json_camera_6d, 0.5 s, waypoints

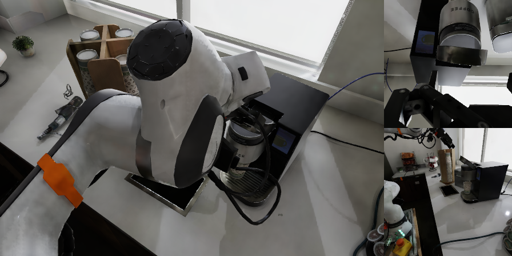R 94 -29 549, 37 14 92, -82 -42 39, 88. Camera 866, 0 -66 -75
{"arm": {"position": [0.094, -0.029, 0.549], "rotation": [-0.442, 0.896, 0.042, -0.817, -0.421, 0.393], "gripper": 0.088}}

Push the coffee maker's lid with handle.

{"arm": {"position": [0.072, -0.020, 0.537], "rotation": [-0.416, 0.909, 0.020, -0.846, -0.395, 0.359], "gripper": 0.088}}
